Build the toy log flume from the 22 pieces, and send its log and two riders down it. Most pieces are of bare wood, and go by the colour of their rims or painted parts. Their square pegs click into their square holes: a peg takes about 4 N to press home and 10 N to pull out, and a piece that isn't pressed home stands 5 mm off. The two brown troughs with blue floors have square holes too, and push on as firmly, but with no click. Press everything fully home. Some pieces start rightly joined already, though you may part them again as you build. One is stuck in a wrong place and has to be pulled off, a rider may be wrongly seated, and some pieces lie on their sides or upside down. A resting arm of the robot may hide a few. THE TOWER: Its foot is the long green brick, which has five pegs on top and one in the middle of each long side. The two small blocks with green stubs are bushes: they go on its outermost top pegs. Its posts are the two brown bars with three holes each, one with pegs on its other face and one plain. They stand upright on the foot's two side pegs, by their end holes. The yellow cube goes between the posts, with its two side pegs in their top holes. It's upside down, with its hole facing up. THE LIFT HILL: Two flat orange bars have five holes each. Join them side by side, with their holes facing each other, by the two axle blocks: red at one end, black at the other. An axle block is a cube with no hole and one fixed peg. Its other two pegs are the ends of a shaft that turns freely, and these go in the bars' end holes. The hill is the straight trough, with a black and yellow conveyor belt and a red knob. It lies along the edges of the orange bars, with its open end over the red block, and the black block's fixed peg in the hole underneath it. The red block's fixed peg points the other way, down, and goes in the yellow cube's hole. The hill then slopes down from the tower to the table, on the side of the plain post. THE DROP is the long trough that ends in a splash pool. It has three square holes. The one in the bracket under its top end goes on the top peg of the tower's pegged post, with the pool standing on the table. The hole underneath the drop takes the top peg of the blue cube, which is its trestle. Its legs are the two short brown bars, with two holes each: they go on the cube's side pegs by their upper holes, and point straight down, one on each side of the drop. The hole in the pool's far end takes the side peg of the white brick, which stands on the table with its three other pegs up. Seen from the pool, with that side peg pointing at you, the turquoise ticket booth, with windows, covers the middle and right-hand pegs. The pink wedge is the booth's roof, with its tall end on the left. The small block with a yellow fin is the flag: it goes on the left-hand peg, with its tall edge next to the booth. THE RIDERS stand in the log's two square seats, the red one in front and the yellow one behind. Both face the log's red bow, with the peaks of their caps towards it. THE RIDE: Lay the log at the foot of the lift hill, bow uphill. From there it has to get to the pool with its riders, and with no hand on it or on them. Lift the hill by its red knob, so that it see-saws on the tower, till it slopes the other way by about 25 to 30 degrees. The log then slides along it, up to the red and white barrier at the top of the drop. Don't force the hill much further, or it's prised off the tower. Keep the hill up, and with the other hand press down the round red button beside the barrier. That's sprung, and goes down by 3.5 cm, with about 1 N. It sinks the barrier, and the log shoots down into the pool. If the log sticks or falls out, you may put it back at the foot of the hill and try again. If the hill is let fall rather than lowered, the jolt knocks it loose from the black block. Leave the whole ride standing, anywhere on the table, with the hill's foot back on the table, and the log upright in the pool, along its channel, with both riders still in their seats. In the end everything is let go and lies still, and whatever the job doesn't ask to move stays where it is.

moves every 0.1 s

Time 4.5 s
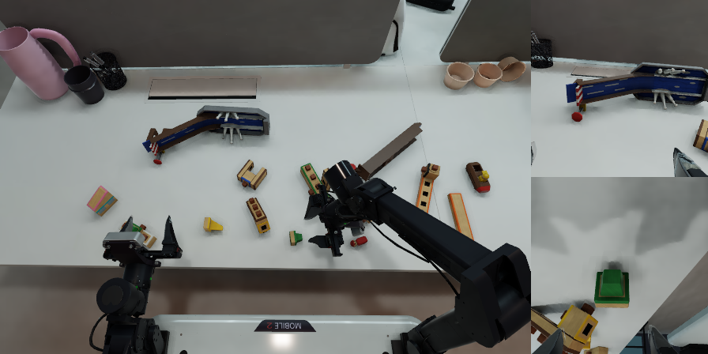C563 R518699313451587499509503400056 L427674314500505600600495500088

R495504498497501500500
R496505498
R496504498
R497504498
R498504498
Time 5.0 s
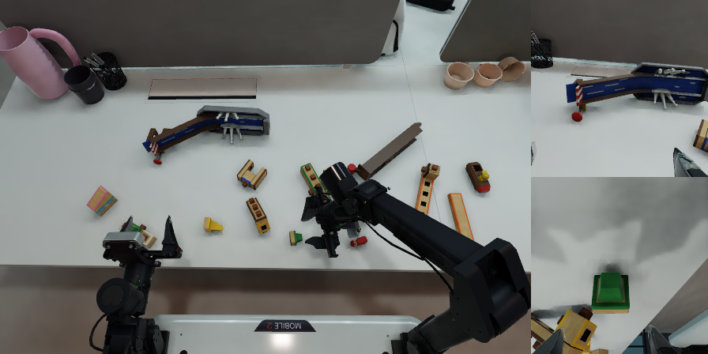C563 R516701313451587498509502400056 L427674314500505600600495500088

R499502498
R500501498
R500500498
R501500498
R501500498
R501500498
R501500498
hold
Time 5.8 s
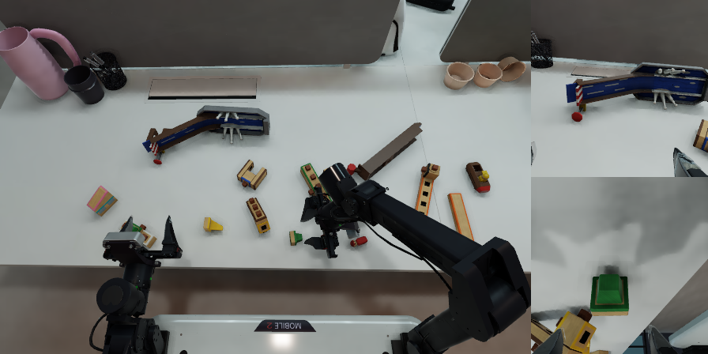C563 R516702312451587497508501400056 L427674314500505600600495500088

hold
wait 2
R498502500
R497503500
R495506501
R493509501501500501500
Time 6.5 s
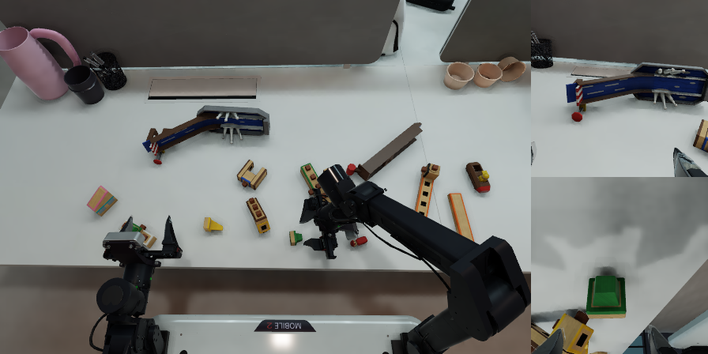C563 R515703312451587497509501400056 L427674314500505600600495500088

R493511501
R493511502
R493511502
R493510502
R495507502
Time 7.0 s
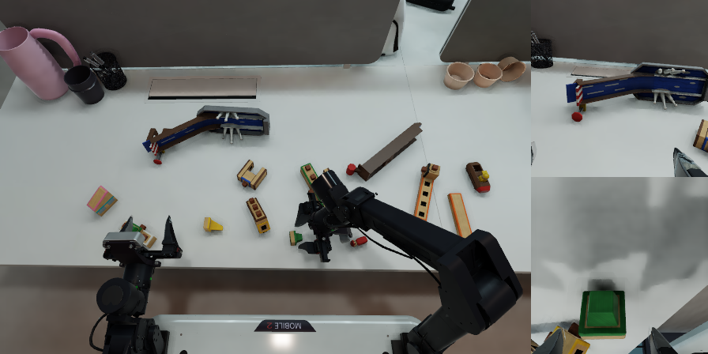C563 R512707311451587497509501400056 L427674314500505600600495500088

R496506502
R496507502
R496508502
R496507502
R496506502
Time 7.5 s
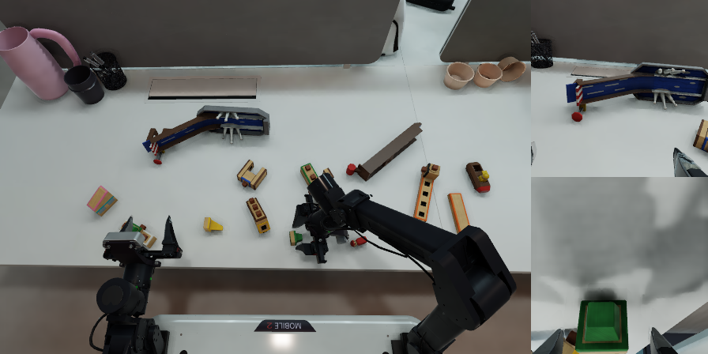C563 R511710311451587497509501400056 L427674314500505600600495500088

R498504502
R499503502
R500502502501501500460
R500502502501501500460
R500501502500500500460
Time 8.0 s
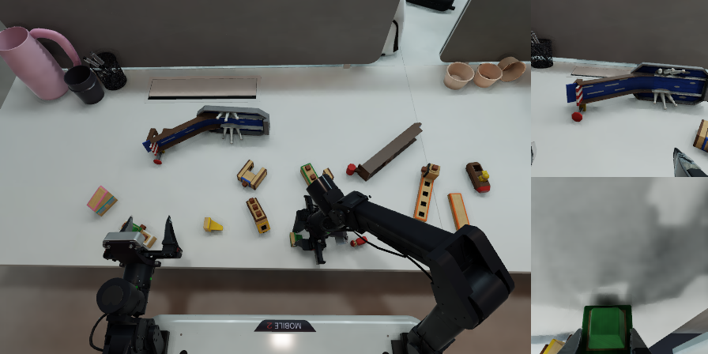C563 R510711311451587497508501400031 L427674314500505600600495500088

R499500502501500500470
R499500502501500500470
R500500502501500500470
hold
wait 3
R500495500 L504499501500502502500
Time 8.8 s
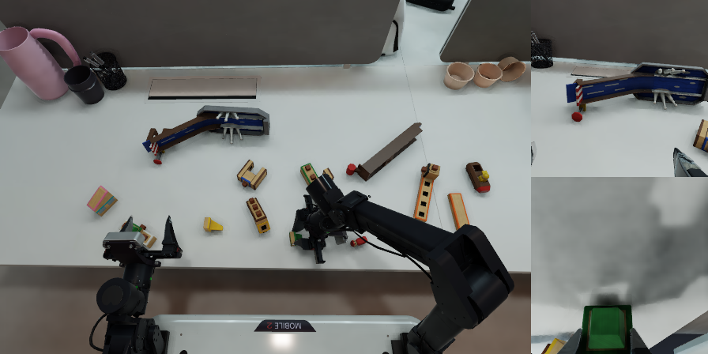C563 R510711312451587498508502400031 L427674314501505600600495500088

R499491499 L508498503499504503500
R500481500502497500490 L517495506499510507500
R501475501505495501490 L525490508500514510500
R504480504511491500490 L532486509502517512500
R506489505514488499490 L533486510503517513500
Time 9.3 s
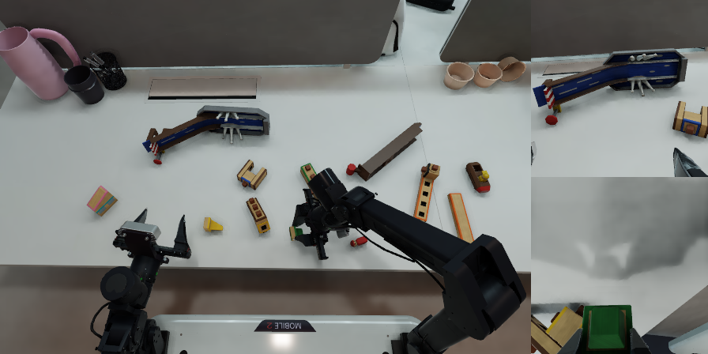C563 R511704313450587502515511402031 L436674317517511598598507482088

R506495507517487499490 L534487510504518513500
R506497508518486499490 L534488510505518513500
R505498509518486499490 L535490509506519513500
R505498509518486499490 L536491509506519512500
R505499509519487498490 L537493508507519511500
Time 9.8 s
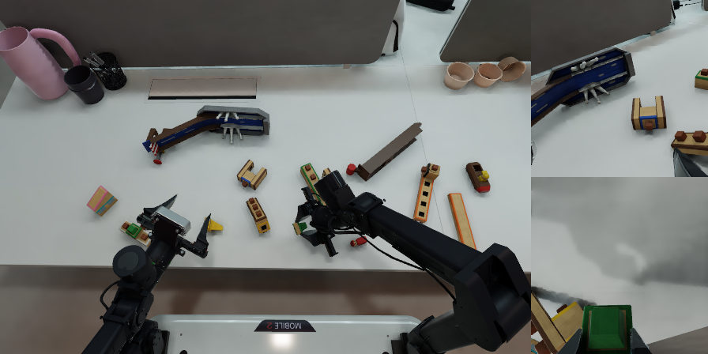C563 R514704317451586514535535413031 L452674322543515589585525455088

R505499510519487497490 L537494508507519511500
R505498511519487497490 L537497506508519511500
R505497510519486497490 L538499505509519510500
R506497510519486496490 L538502503509519509500
R506497510519487495490 L537502502509518508500
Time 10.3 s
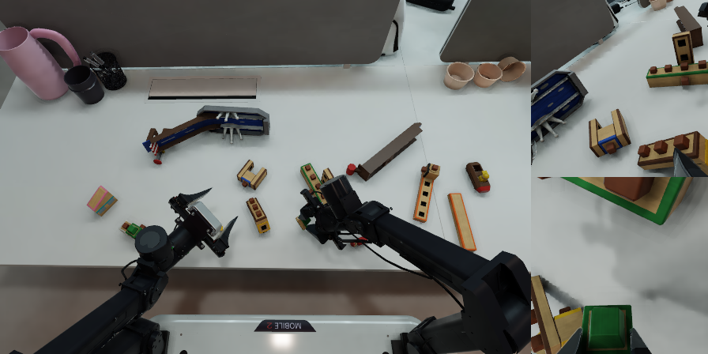C563 R517704321451583527553553434031 L469677325564519574563541435088

R506497510519487495490 L536504501510518507500
R506496510519488495490 L536507499510518507500
R506495509520488494490 L534508497510518506500
R506495510520488493490 L533508495510517505500
R506494510520488493490 L526506495509514504500
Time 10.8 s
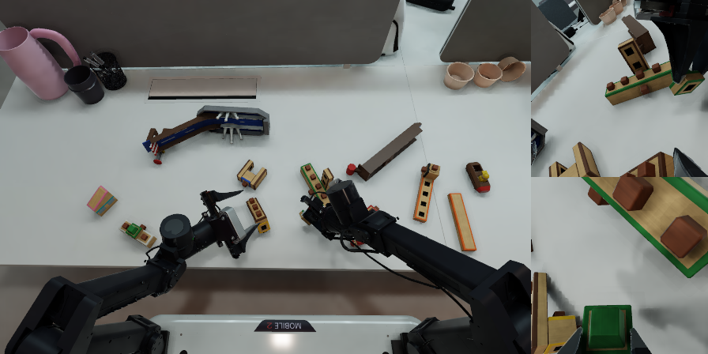C563 R520704324452578539567562458031 L483682325579520559542553426088

R507494510519488493490 L520504496507511503500
R507494509519489492490 L515502496506508502500
R507493509519489491490 L513503497505507501500
R507492509519489491490 L511503497504506501500
R507492509520489491490 L511502496504506501500
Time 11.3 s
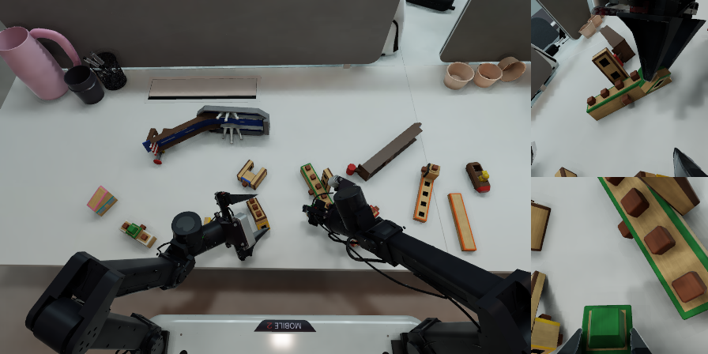C563 R524703328453572552580559491031 L491686324585520549529560426088

R508492508520490490490 L511502496504506501500
R509492508519491489490 L511503496504507500500
R509490508519491489490 L511504496504507500500
R509491508519491489490 L511504495504506500500
R509490507519491488490 L511503495504506501500
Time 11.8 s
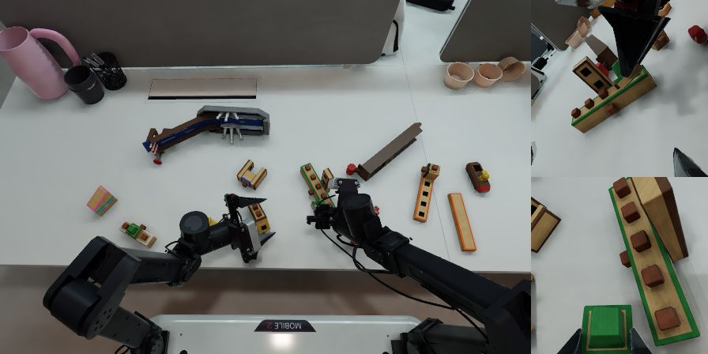C563 R529701330456564563588544517031 L495689322588520542521564426088

R509490507519492487490 L510503495504506501500
R510490506518493487490 L510504495504506500500
R510490506518493487490 L509505494504506500500
R511491506518493486490 L507501496503505500500
R511492505518494486490 L505499497503503500500
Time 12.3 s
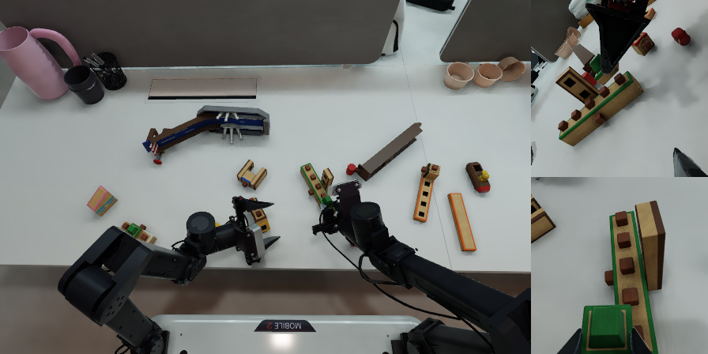C563 R534699332461555574592518535031 L499692320591519537515567427088

R509497504515496488490 L503499498
R506499504512497492490 L502500499
R503499504508498495490 L501499500
R501501503505498498490
R500503502503499499490 L500498500
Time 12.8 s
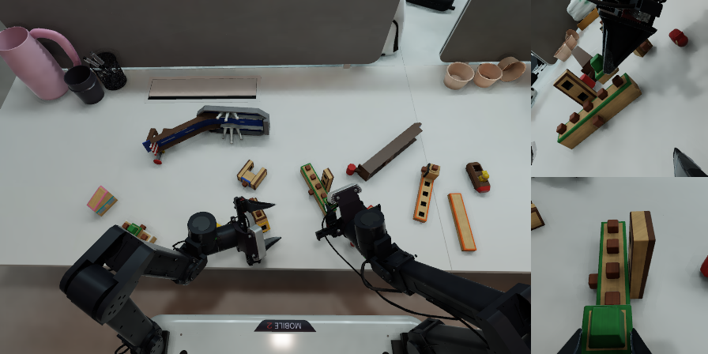C563 R537700334463550579591503540031 L499692320591519536514567427088

R499504501
R499502501
R499501501
hold
R499498501
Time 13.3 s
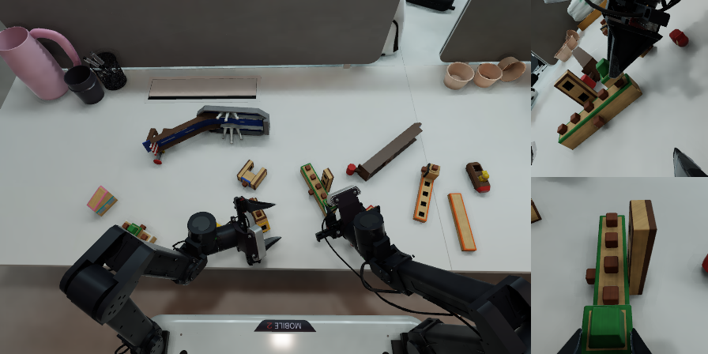C563 R537702334464550579591503541031 L500692320591519536514567428088

R499498501
R499498501
hold
hold
hold
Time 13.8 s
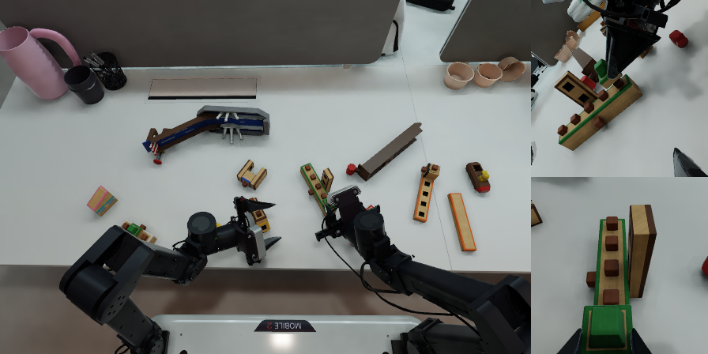C563 R537701334463549579591503541031 L500692320591519536514568428088

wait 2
R500501499
R501502498
R501503499
R501504499
R500504500
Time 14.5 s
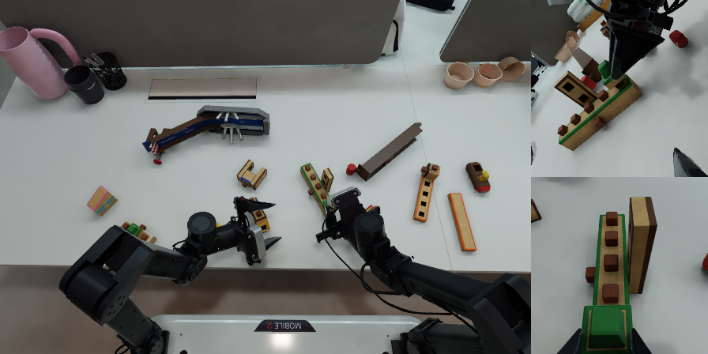C563 R537702333463549579591503541031 L500692320591519536514568428088

R500504500
R500505500
R500506499
R501506499
R501504499
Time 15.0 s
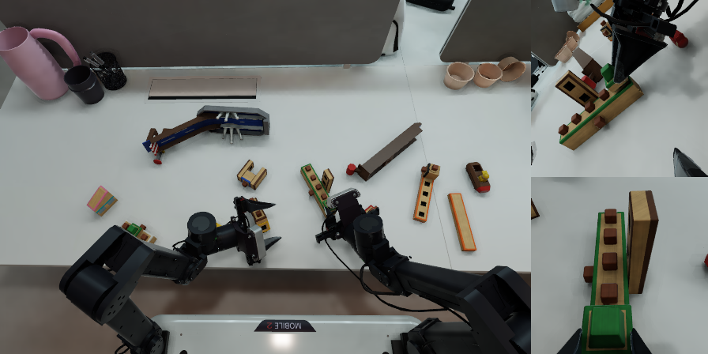C563 R537704334463548579591503541031 L500692320591519536514568428088

hold
hold
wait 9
R501508497498500499490
R502515494495500498490
R503519493494500497490
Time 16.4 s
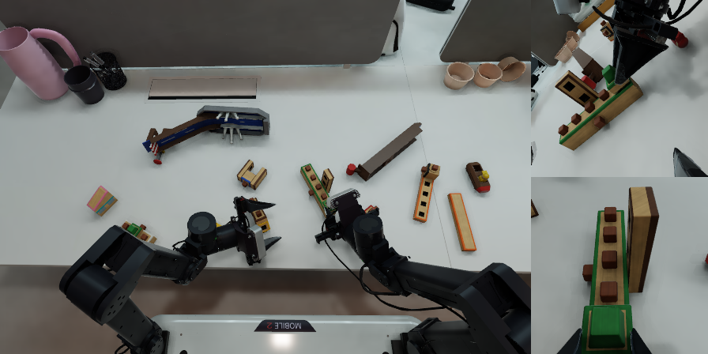C563 R537705334463548580591503540031 L500692320591519536514568428088

R504521491493500496490
R508530485490500494490
R511540478485499492490
R511539478485499492490
R510536479485499492490
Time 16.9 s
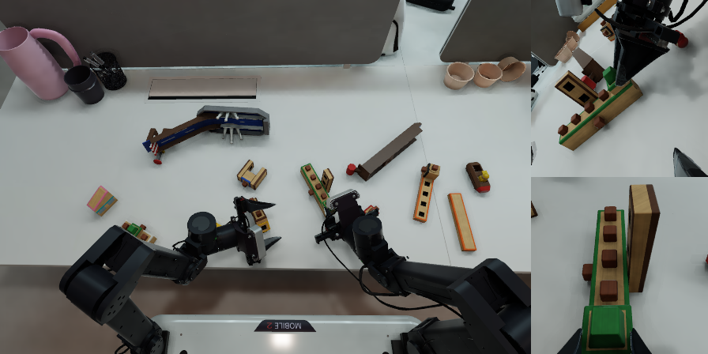C563 R537705334463547580591502540031 L500692320591519536514568428088

R510536479485499492490
R510536479485499492490
R510536479485499492490
R507526485489499495490
R504515491493500497490
R502505496497500499490
R499496501500500500490
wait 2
